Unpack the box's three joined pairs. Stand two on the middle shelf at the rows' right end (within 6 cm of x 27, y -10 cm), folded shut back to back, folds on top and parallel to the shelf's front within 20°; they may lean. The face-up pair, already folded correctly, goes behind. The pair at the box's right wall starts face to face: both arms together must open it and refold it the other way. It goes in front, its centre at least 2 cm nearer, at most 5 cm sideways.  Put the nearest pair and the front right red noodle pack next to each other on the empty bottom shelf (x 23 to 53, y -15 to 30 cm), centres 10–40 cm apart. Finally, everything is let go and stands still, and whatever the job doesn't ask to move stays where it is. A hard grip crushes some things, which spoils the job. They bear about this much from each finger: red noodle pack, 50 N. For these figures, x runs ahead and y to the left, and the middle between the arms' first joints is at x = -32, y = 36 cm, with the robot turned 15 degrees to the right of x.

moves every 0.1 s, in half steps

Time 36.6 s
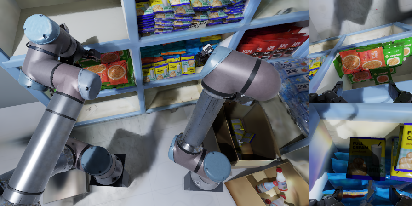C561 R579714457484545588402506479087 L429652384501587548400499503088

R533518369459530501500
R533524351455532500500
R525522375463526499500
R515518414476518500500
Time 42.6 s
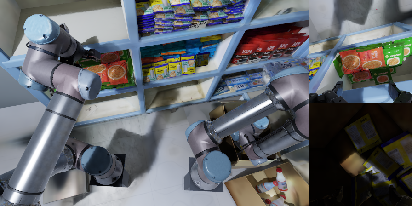C561 R657801346523597504424515564087 L429652384501587548400499503088

R515512492491502498462
R521520489488504495462
R522526490488504495490
R521532492491502495473
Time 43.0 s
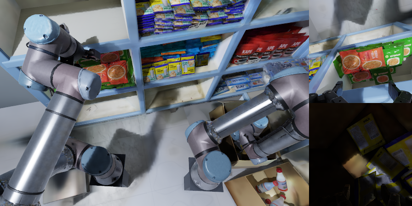C561 R659803345524597500426518564056 L429652384501587548400499503088

R518534495494502498487
R513528498
R510528501
R510526501
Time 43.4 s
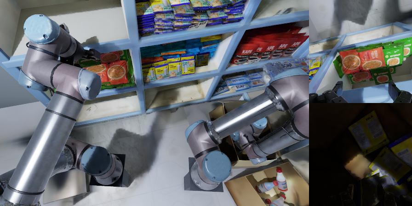C561 R661807344525597498426520564049 L429652384501587548400499503088

R509526502
R507520501
R502516504
R496512507
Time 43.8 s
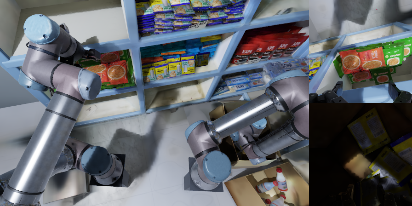C561 R661810344525597498426520564049 L429652384501587548400499503088

R495508509
R491504510503498503500
R489500512505498507500
R489498512506498508500
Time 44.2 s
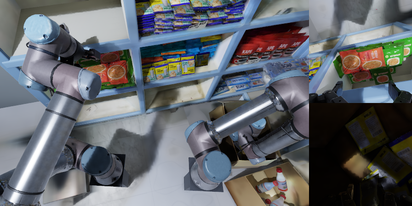C561 R660811345524597499426519564049 L429652384501587548400499503088

R488496511505498510500
R492492509506498508500
R492492509506498508500
R495494509505498507500
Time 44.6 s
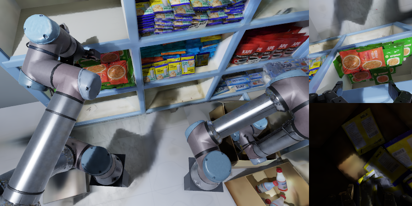C561 R659810347520598501424514564049 L429652384501587548400499503088

R496494507505500507500
R496494507505500507500
R498494506505500507500
R498492506505500507500
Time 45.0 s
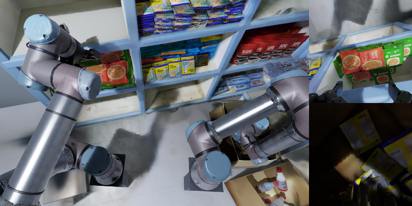C561 R658810347517599503424511564049 L429652384501587548400499503088

R498492506505498507500
R498492506505498507500
R496494507503498505500
R496494507504498504500
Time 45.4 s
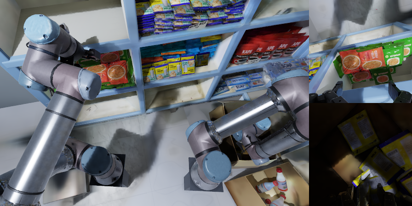C561 R657809348514599505423507564049 L429652384501587548400499503088

R496494507504500504500
R498494506506500505500
R498494506503500505500
R499494504
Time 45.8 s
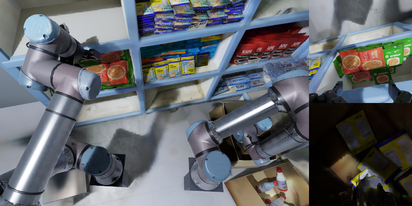C561 R656809348511599507423505563049 L429652384501587548400499503088

R500496503
R503496503
R503496503
R504496501
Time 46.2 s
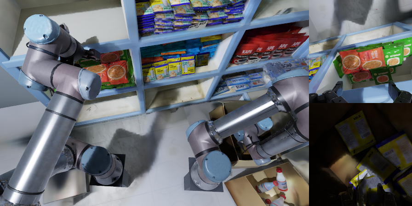C561 R656809349510599507423504563049 L429652384501587548400499503088

hold
hold
hold
hold
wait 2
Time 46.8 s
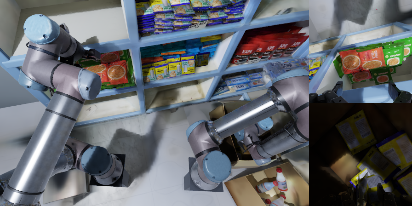C561 R657808349511599507423504563049 L429652384501587548400499503088

R499502499500500500460
R499502499500498500460
R499502499500498500460
hold
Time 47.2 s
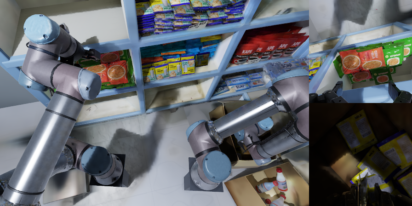C561 R657808349511599507423504563039 L429652384501587548400499503088

R497502500500500500461
R497502500500500500475
R497502500500500500488
R497500500500500500489
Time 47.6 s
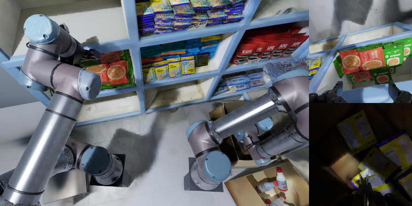C561 R657808349511599507422504563011 L429652384501587548400499503088

R499500501500500500490
R499500501500500500490
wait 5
R501496501
R500486506503502503490
R498472514505504507490
R496450523506506511490
R492428530508508515490
